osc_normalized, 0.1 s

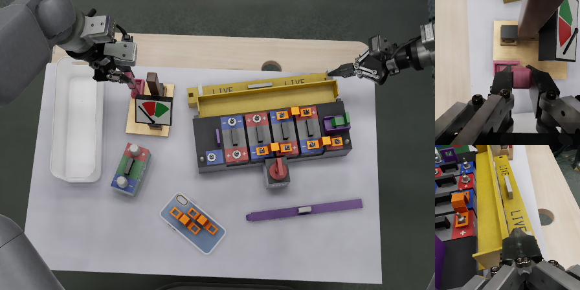R 586 -190 103, -6 85 -52, 100 7 -1, 0. L 552 250 118, -1 -36 -93, -100 5 0, 16. Camera 108 43 1230, 26 1 -97, 4 -100 0

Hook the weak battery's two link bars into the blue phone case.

[0.000, 0.000, 0.000, 0.000, 0.000, 0.000, 1.00, -0.003, 0.000, -0.010, 0.000, 0.000, 0.000, 1.00]
